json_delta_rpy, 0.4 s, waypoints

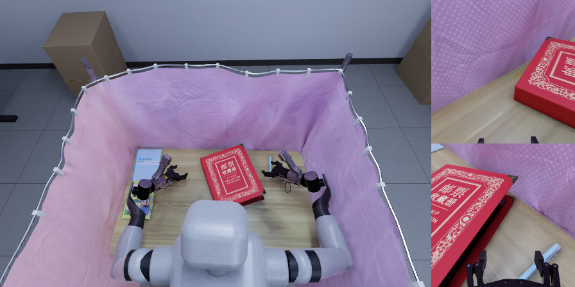R 527 -253 82, 59 63 -51, 72 -69 -3, 71. L 518 217 66, 67 -52 -53, -62 -79 0, 71. Camera -123 -12 1240, 57 3 -82, 1 -100 -3

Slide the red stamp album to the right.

{"right": {"position": {"x": 27.7, "y": 14.6, "z": -42.4}, "rotation": {"roll": 1.0, "pitch": -2.5, "yaw": 16.9}}, "left": {"position": {"x": 28.7, "y": -64.2, "z": -36.4}, "rotation": {"roll": -1.3, "pitch": -1.2, "yaw": -11.5}}}
